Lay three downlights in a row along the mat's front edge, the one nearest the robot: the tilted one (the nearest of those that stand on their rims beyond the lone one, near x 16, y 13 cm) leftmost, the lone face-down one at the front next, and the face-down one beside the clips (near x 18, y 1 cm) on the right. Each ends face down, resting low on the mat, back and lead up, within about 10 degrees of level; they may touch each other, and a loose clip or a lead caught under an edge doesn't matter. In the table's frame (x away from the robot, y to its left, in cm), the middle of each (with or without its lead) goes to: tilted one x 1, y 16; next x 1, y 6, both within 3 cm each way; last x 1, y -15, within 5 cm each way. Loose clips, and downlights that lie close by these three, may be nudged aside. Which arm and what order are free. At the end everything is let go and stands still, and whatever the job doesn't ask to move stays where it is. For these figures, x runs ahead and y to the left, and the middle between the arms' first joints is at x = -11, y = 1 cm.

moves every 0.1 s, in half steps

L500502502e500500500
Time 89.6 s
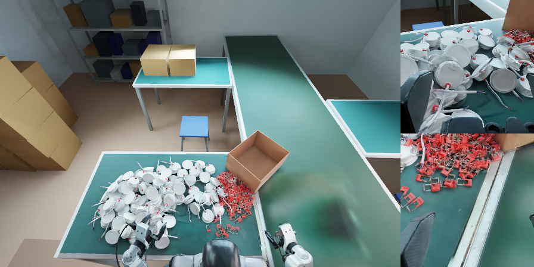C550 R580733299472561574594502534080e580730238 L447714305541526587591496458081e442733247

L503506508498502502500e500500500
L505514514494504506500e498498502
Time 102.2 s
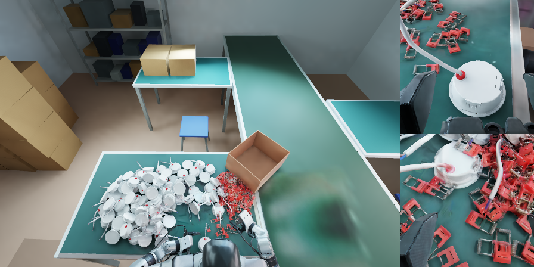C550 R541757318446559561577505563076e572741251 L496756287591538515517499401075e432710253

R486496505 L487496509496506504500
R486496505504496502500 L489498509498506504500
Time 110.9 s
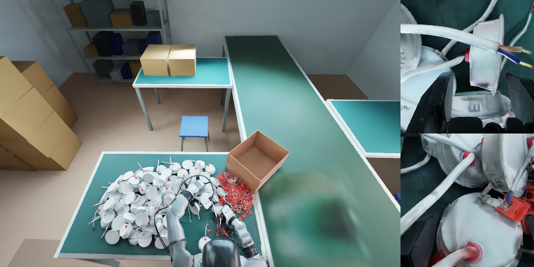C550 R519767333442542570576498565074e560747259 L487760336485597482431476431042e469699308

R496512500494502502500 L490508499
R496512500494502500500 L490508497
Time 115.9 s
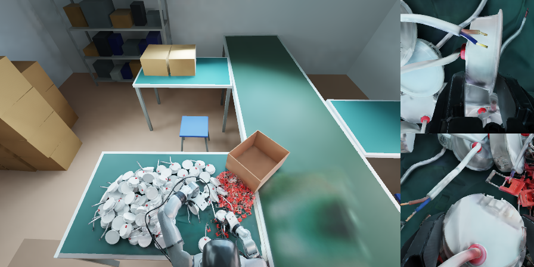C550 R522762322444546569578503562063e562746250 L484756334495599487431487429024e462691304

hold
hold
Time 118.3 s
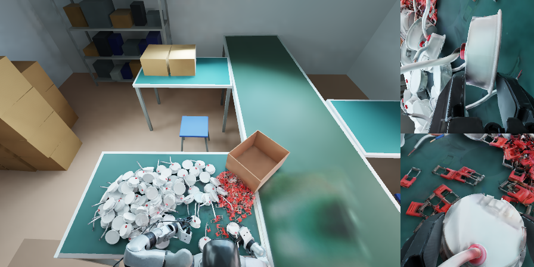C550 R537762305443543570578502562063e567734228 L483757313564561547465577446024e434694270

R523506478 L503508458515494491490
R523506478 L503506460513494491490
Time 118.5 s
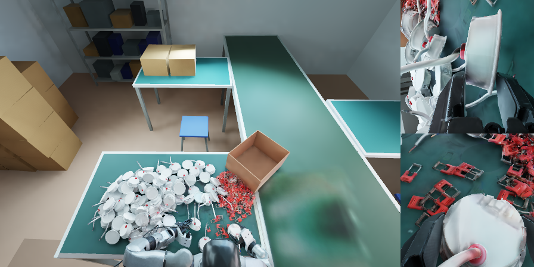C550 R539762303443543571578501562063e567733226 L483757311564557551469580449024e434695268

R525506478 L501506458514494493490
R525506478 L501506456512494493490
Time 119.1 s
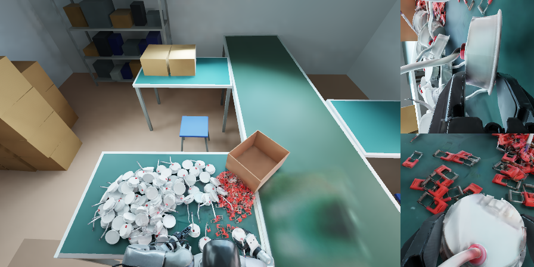C550 R544762298444542571579500562063e567729222 L481758303562547563476588458024e433697268

R524512476 L495504456508494495490
R524512476 L495506456508496495490
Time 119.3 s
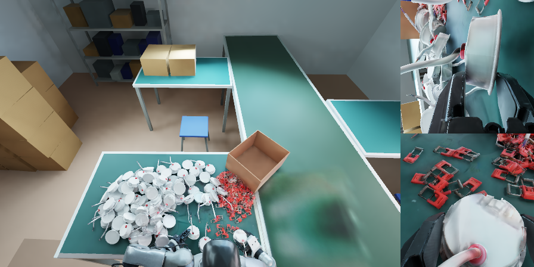C550 R545763296444542571579500562063e567728221 L481759300562544565477589461024e433698269

R524514476 L491508458506496498490e495520490
R524516476 L487510461506496500490e495518486
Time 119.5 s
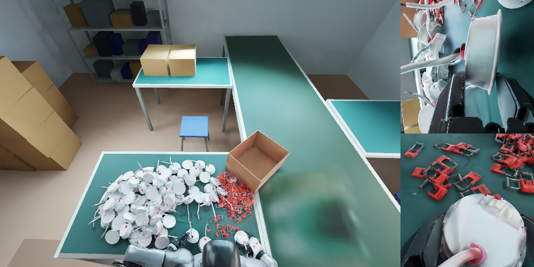C550 R547764295444542571578500562063e566727220 L479760296560544566478589460024e433700269

R524518476 L488506471508498499490
R524520476 L491502483512500497490
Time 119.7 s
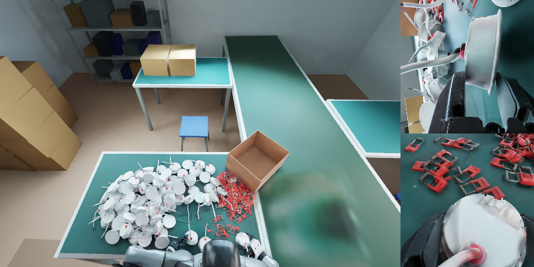C550 R549765293443542571578500562063e566726220 L478761295560541568478591464024e433702268

R523520478496504498490 L486512473506500500490
R523520478496504498490 L484516469
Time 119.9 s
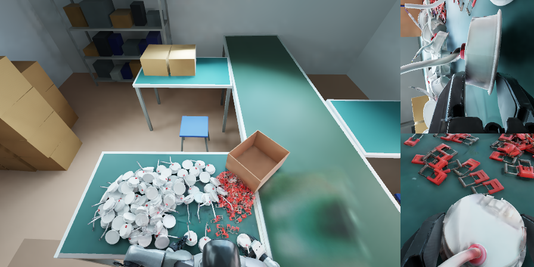C550 R550766292444542571578500562063e566726220 L477761294561538569478592468024e433704269

R519518481496504498490 L484516471498496502490
R517516483496504498490 L484514473
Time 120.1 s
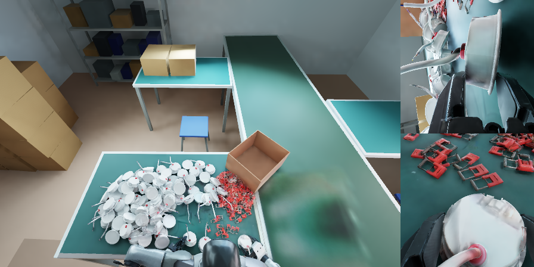C550 R551767291444543571578499562063e566726219 L476762293561536570479593470024e433705269

R511512487496504500514 L490512475494496500519
R509510491496504500513 L492510476492498501519
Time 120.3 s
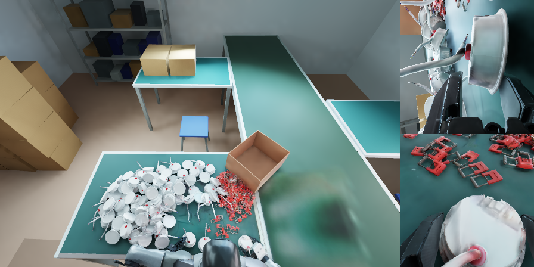C550 R551767290444543571578499562069e566726219 L475763293560537571478593471035e433706269

R508510493496504500510 L499506478492498501513
R508508493496504500500 L499506480492500501500
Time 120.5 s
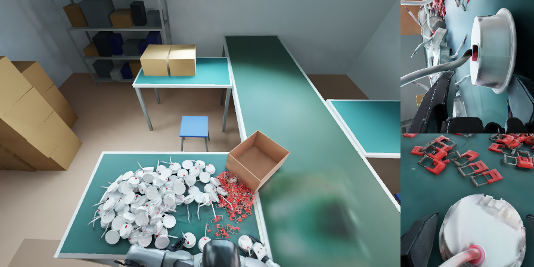C550 R552767290444543571578499562075e566726219 L475763293560536571478593471041e433706269

R506508494 L499504480492500501500
R506508494 L501504478490500499500
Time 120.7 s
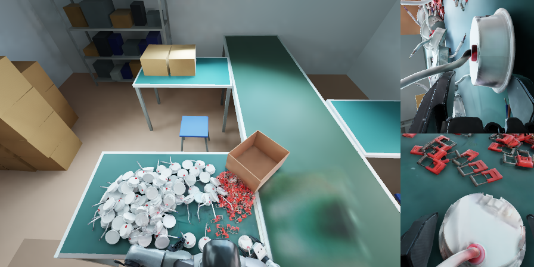C550 R552767290444543571579500562075e566726219 L475763292560538571478593470041e433706269

R506506494 L501504482492498499500
R511504487 L495502480
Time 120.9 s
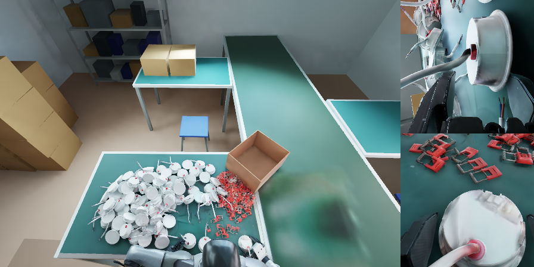C550 R552768289445544571579500561075e566726219 L475763291559539570478592467041e432706268

R517504483498498500500 L489500479
R519498481 L482500477
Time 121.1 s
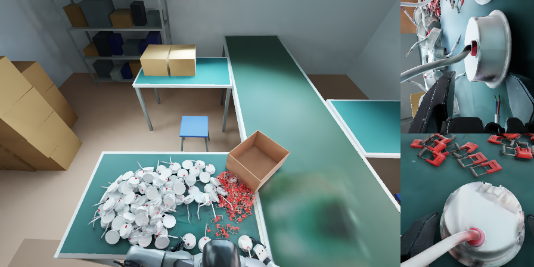C550 R554768288445544571579501561075e566725219 L474763289559539570479592467041e432706268

R521494481502498498500 L480500477
R515494485 L487498485
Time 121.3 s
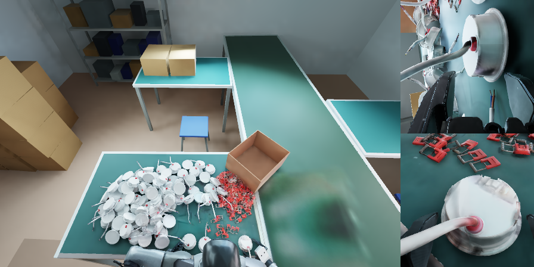C550 R555768286445544571579500561075e566724218 L472763287559539571479592467041e432706268

R513494487500496496500 L487498485
R513492487 L487500483
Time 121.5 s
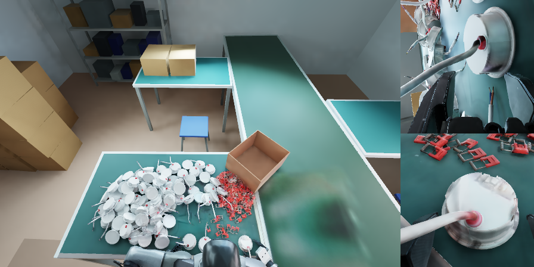C550 R556767285444544570578500562075e566724218 L472763286559539571479592467041e432706267

R513492487 L487502481
R513492487500498496500 L485498489502500500500e499494486
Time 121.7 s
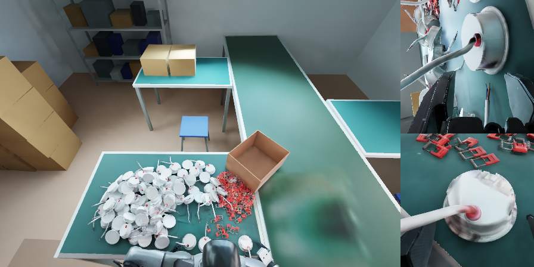C550 R557767284444545570578500563075e566723217 L470763285559539571479592467041e432706267

R513494487 L486494495504498498500e499494486
R513494487498498496500 L486488505508500497500
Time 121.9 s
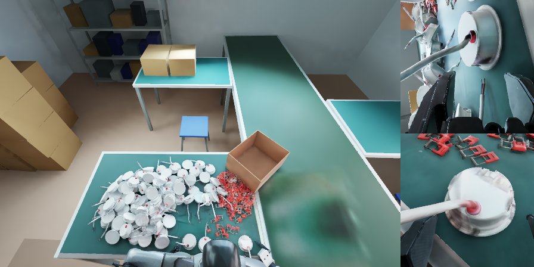C550 R558766283444545570578499563075e566722217 L469763284559538571480592467041e432705265

R511494491 L491490511508500497500
R509494491500498496500 L490492505506500498500
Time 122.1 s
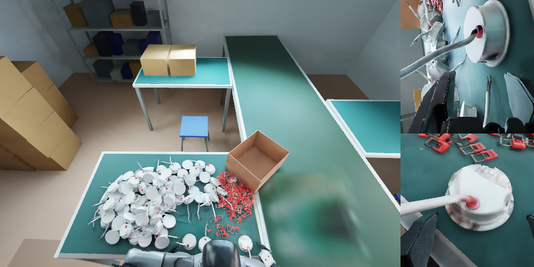C550 R558766282445546569578499563075e567721216 L469762285559536572481593469041e432705265

R510494493 L490492503
R510494493500496496500 L488492501
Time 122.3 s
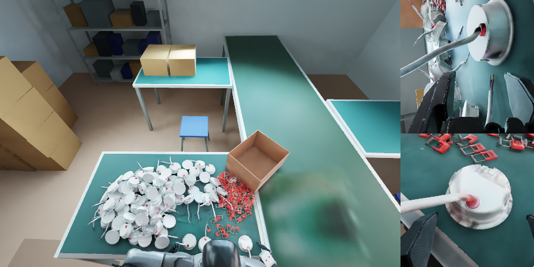C550 R559765281444546569577498563075e567720216 L468761285559535573482594470041e432704265

R512496493 L488492501502498500500
R510496493498498496500 L492494501
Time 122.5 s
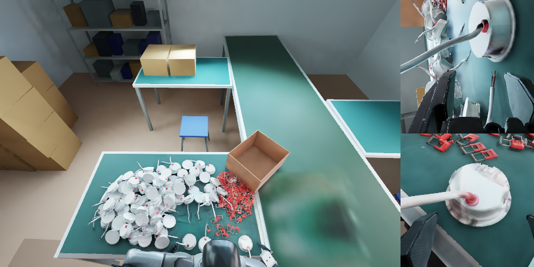C550 R560765281444547569577498564075e567720216 L467761285559534573482594470041e432704265

R510498493 L492494501
R508498495 L492496501
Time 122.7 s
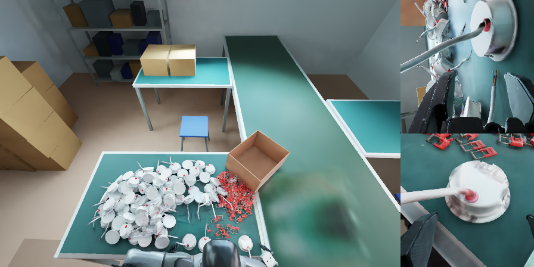C550 R560765280445547569577497564075e567719216 L467760285559534573482594470041e432703265

R510488493504494496500 L488488501
R511482491504490494500 L486480501
